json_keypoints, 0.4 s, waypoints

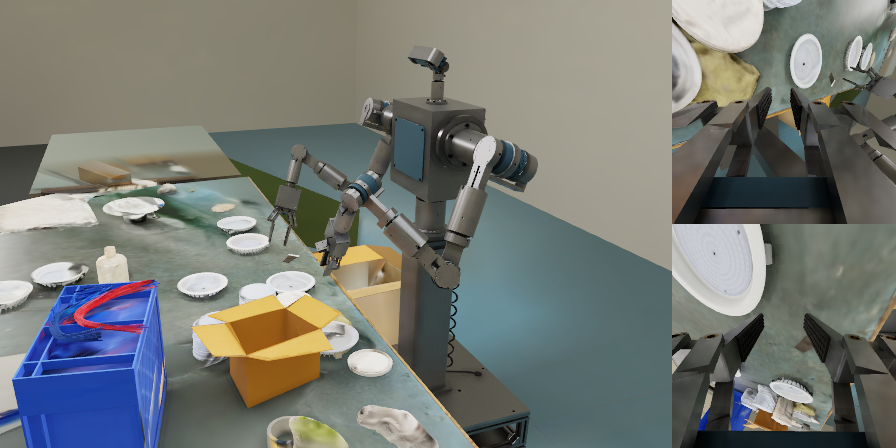R 420 -429 47, 34 25 -91, -94 18 -30, 54. L 410 119 166, -1 -62 -79, -2 -79 62, 26. Camera 942 1680 908, -32 -88 -34, -94 34 0
{"right": {"points": [379.0, -459.7, 156.0, 454.2, -435.9, 58.3, 385.2, -423.0, 36.1]}, "left": {"points": [412.0, 192.9, 260.9, 409.8, 100.9, 180.6, 410.6, 137.0, 152.3]}}

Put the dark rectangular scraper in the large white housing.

{"right": {"points": [389.9, -389.2, 152.7, 437.3, -388.3, 36.2, 370.2, -354.6, 33.5]}, "left": {"points": [412.0, 192.9, 260.9, 409.8, 100.2, 181.1, 410.7, 137.8, 151.7]}}
